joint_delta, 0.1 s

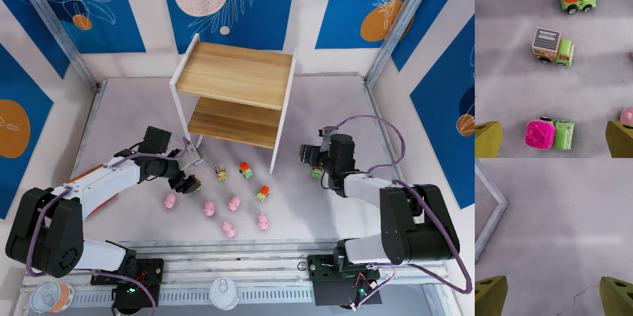R joints 3 82 27 20 -3 8, 368 -278 75, 81 11 -58, 3 -99 -14, 65. L joints -20 82 46 -25 26 37, 278 131 88, 24 -54 -80, -90 -44 3, 71. Camera -110 -11 850, 50 0 -87, -2 -100 -1

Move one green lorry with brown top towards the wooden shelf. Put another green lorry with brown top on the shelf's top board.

R515470528397544527499 L417486497583335287501
